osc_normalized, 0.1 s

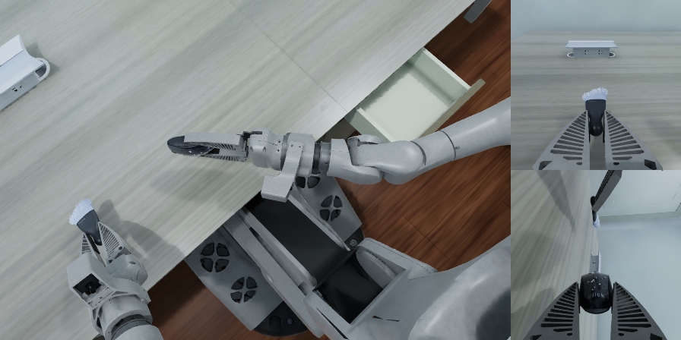R 467 52 98, 77 64 -10, 10 4 99, 59. L 459 312 90, 81 -4 -58, -5 -100 0, 24. Camera 197 134 816, 20 -18 -96, -67 -74 0

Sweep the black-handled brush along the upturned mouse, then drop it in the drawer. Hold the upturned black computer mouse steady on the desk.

[-0.035, -0.026, -0.001, -0.080, -0.079, 0.000, 0.70, -0.019, -0.046, 0.005, 0.004, 0.014, -0.069, 1.00]
